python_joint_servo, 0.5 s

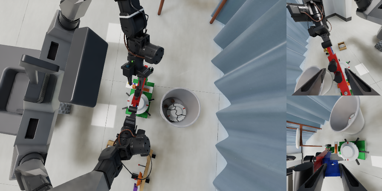R joints 28 100 -52 -13 26 31, 318 -74 400, 7 74 -67, -6 -67 -74, 28. L joints -39 93 -65 10 -11 81, 309 55 458, 3 -63 -77, -92 28 -27, 44. Camera 365 -89 1080, -2 16 -99, 99 15 0
right.servo_j([0.491, 1.740, -0.899, -0.234, 0.448, 0.545])
right.gripper.move(0.028)
left.servo_j([-0.678, 1.627, -1.131, 0.175, -0.198, 1.419])
left.gripper.move(0.044)

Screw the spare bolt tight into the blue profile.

right.gripper.move(0.000)
left.servo_j([-0.628, 1.724, -1.256, 0.269, -0.310, 1.335])
